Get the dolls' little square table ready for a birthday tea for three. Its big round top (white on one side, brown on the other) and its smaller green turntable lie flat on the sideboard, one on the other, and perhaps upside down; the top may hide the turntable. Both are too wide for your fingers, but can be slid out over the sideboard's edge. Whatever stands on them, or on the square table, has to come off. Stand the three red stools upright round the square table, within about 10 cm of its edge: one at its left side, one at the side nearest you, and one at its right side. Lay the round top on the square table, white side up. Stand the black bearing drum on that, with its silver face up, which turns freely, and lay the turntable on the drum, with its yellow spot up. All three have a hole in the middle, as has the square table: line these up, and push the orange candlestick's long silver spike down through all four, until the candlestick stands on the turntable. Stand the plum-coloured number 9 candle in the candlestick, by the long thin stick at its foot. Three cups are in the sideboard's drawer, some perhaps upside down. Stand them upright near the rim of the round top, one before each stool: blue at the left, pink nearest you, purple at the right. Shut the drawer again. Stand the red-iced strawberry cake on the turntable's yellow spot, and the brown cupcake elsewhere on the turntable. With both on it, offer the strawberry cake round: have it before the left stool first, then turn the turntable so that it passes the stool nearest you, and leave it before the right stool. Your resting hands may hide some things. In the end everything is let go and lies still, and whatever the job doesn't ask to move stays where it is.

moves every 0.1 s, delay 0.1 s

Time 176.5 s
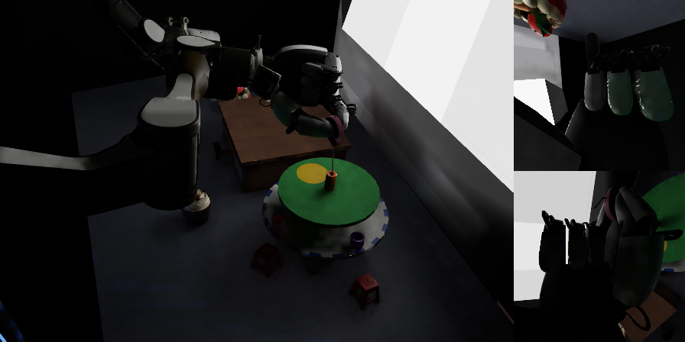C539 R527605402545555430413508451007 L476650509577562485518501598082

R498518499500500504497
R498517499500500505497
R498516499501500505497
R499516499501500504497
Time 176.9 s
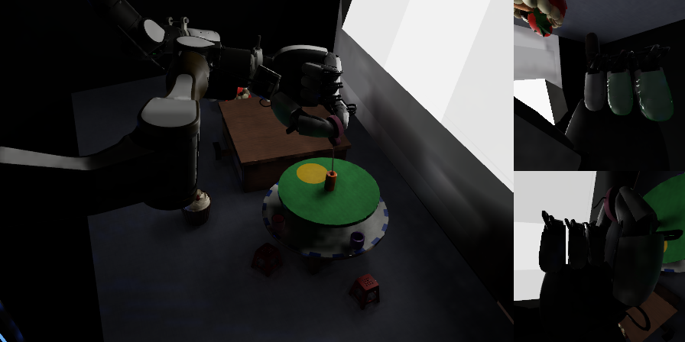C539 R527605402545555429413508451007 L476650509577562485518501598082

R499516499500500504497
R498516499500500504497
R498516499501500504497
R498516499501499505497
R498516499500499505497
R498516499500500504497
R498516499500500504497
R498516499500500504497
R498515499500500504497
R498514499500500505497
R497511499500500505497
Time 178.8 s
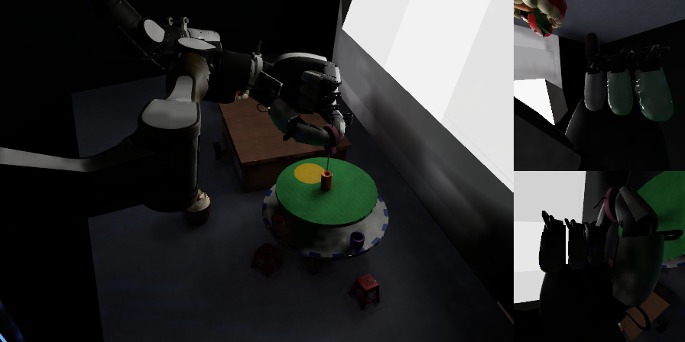C539 R526609402541558430413503451007 L476650509577562485518501598082

R500492500
R500494500
R500497500
hold
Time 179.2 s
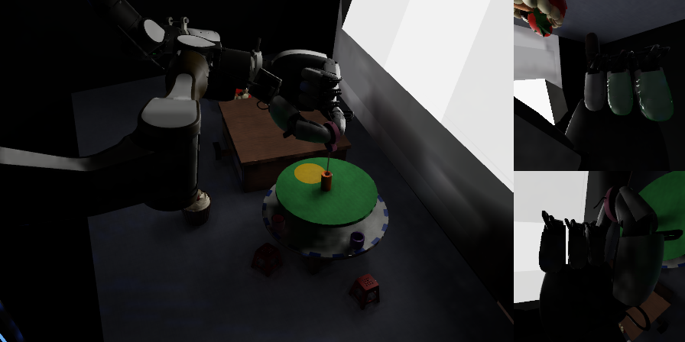C539 R526607402542558430413503451007 L476650509577562485518501598082

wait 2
R500501500
R501502500
R501505500
R501507499
R500509499
R501510499
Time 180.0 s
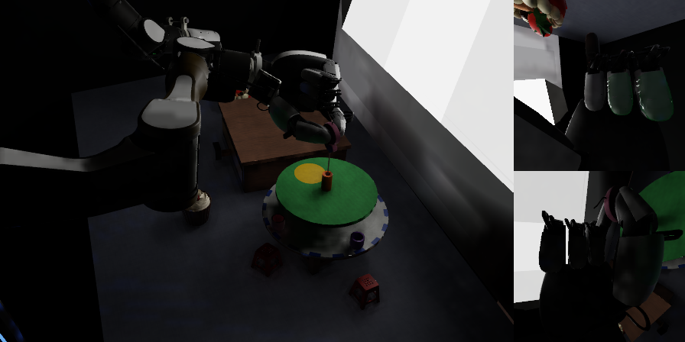C539 R526609401542557430413504451007 L476650509577562485518501598082

R501507499
R501505500
R500503500
hold
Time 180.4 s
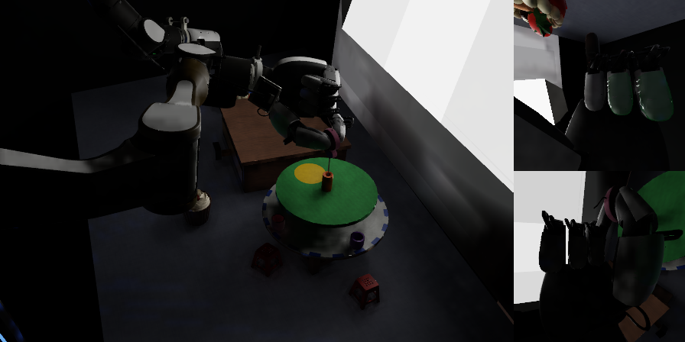C539 R526610401542557430413504451007 L476650509577562485518501598082

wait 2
R500501500501500500531 L504503499
R500501500501500500531 L509506499
R500500500500500500522 L517513496
R500500500500500500514 L523518493
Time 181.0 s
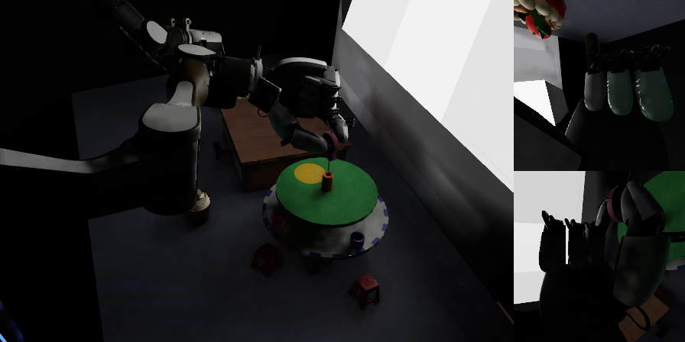C539 R526611401542558430413504451022 L478651510577562486518499598082

R498498503500500500510 L525520491
R497495506500500500507 L523519490
R497495506500500500506 L515513492
R495493508500500500505 L509508494
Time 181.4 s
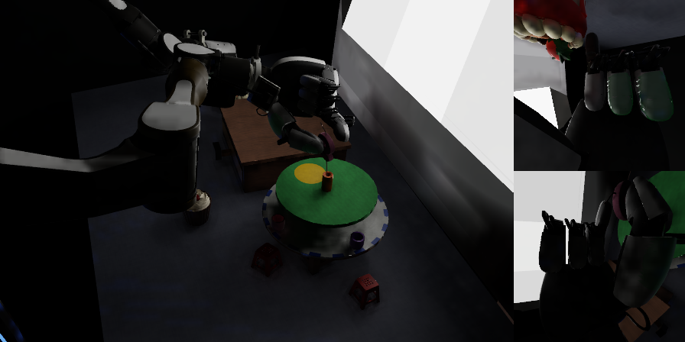C539 R525610403542557430413504451027 L486658508577562485518500598082

R495492509500500500505 L505504497
R494492510501500500505 L504502498
R495493509 L503502499
R495494507 L503502498
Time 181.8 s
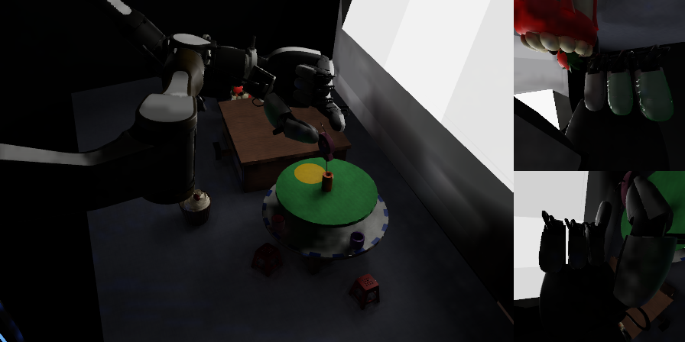C539 R524608406543558430413504451028 L487659508577562485518500598082

R497496504 L502501499
R497497504 L502500499
R497496504
R496495505
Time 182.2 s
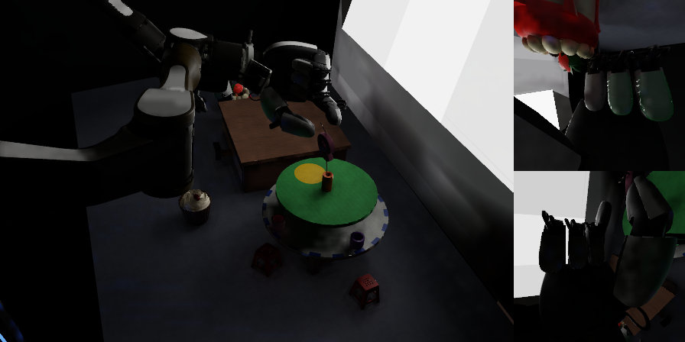C539 R523606408542558430413504451028 L488659508577562486518500598082

R497496504
R499498503 L500500499500500500460
R500499501 L500500499500500500460
L500500499500500500466
